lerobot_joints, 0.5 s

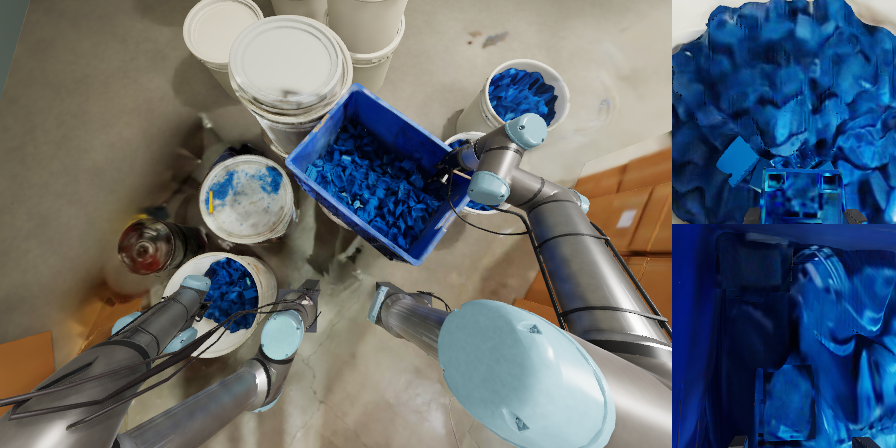R joints 65 -81 112 -122 -79 -85, 537 -276 631, 9 17 -98, -87 50 1, 61. L joints 160 -68 136 -158 -90 101, 12 660 442, 0 1 -100, 51 86 1, 47. Camera 248 74 1308, 13 1 -99, 2 -100 -1
{"right_j1.pos": 65.1, "right_j2.pos": -80.8, "right_j3.pos": 112.2, "right_j4.pos": -122.2, "right_j5.pos": -78.8, "right_j6.pos": -84.8, "right_grip.pos": 70, "left_j1.pos": 160.5, "left_j2.pos": -67.8, "left_j3.pos": 135.8, "left_j4.pos": -158.3, "left_j5.pos": -89.7, "left_j6.pos": 100.9, "left_grip.pos": 53}

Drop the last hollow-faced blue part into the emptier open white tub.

{"right_j1.pos": 65.6, "right_j2.pos": -76.8, "right_j3.pos": 114.7, "right_j4.pos": -128.8, "right_j5.pos": -78.8, "right_j6.pos": -84.7, "right_grip.pos": 70, "left_j1.pos": 160.3, "left_j2.pos": -68.2, "left_j3.pos": 135.9, "left_j4.pos": -157.9, "left_j5.pos": -89.8, "left_j6.pos": 100.7, "left_grip.pos": 69}
